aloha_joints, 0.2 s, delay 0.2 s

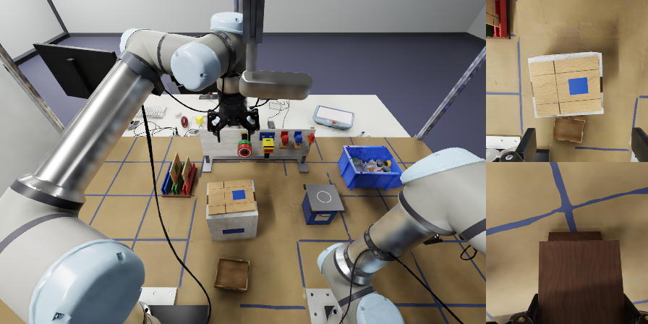R joints 18 -78 113 -101 -75 31, 316 -681 103, 12 45 -88, -96 26 1, 73. L joints -116 -100 -57 -114 90 -28, 423 19 496, 0 0 -100, 4 -100 0, 87. Camera -70 -12 926, 68 1 -73, 0 -100 0
[-2.021, -1.743, -0.993, -1.984, 1.566, -0.486, 1.00, 0.322, -1.365, 1.970, -1.760, -1.307, 0.538, 0.84]

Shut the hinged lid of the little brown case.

[-2.021, -1.743, -0.993, -1.984, 1.566, -0.486, 1.00, 0.557, -1.549, 2.275, -2.335, -1.595, 0.835, 0.38]
